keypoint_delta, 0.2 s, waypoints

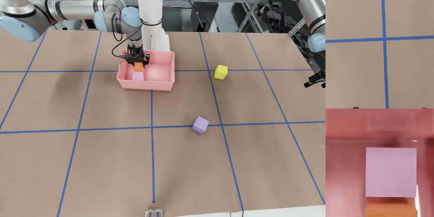R -119 643 579, -1 100 0, -100 -1 2, 58. L 772 501 365, 2 100 1, -100 2 -1, 87. Camera 698, 4 91 41, 100 -5 0

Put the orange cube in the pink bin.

R500500500465499501533500499
